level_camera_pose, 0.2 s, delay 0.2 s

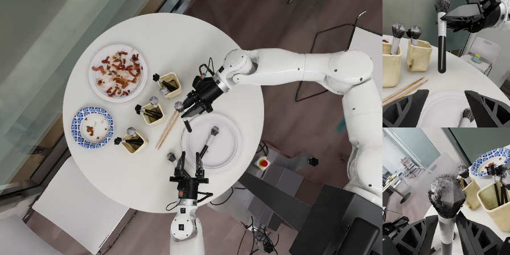R -34 895 104, -76 31 -58, -31 61 73, 18. L -4 957 -48, 5 25 97, 96 -29 3, 42. Camera 1112, 0 100 6, 100 0 0
R491724276424531442469561573018 L499739238505525597596471503042

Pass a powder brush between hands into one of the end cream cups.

R491720288418533453472549583000 L503743238515533593598480491042
